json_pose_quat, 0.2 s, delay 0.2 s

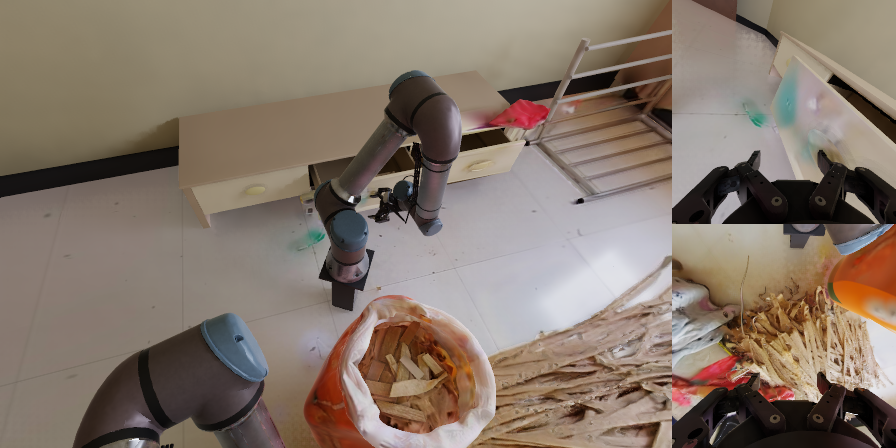R 381 -444 731, 49 1 -87, -3 100 -1, 88. L 0 752 207, -77 13 -62, -17 90 40, 87. Camera 139 -183 1349, -18 56 -81, 95 30 0
{"right": {"position": [0.381, -0.444, 0.731], "rotation": [0.256, -0.017, 0.967, -0.002], "gripper": 0.088}, "left": {"position": [0.000, 0.752, 0.207], "rotation": [0.408, 0.162, -0.886, -0.149], "gripper": 0.087}}

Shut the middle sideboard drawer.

{"left": {"position": [-0.020, 0.781, 0.207], "rotation": [0.408, 0.162, -0.886, -0.148]}}
